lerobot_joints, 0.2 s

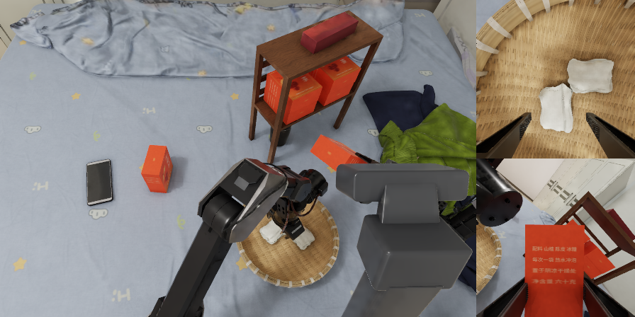R joints 32 98 -24 -75 -3 -57, 378 -126 230, 83 47 -30, 52 -47 71, 49. L joints -48 126 -90 40 17 9, 287 51 63, 4 3 -100, -81 -58 -5, 67. Camera 0 194 876, 53 -4 -85, -4 -100 2
{"right_j1.pos": 31.9, "right_j2.pos": 98.0, "right_j3.pos": -23.6, "right_j4.pos": -74.6, "right_j5.pos": -3.2, "right_j6.pos": -57.1, "right_grip.pos": 51, "left_j1.pos": -47.5, "left_j2.pos": 126.1, "left_j3.pos": -89.6, "left_j4.pos": 39.7, "left_j5.pos": 17.5, "left_j6.pos": 9.3, "left_grip.pos": 71}

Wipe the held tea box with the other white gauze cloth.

{"right_j1.pos": 31.9, "right_j2.pos": 98.0, "right_j3.pos": -23.6, "right_j4.pos": -74.6, "right_j5.pos": -3.2, "right_j6.pos": -57.1, "right_grip.pos": 5, "left_j1.pos": -47.4, "left_j2.pos": 126.3, "left_j3.pos": -89.2, "left_j4.pos": 39.5, "left_j5.pos": 17.6, "left_j6.pos": 9.1, "left_grip.pos": 70}
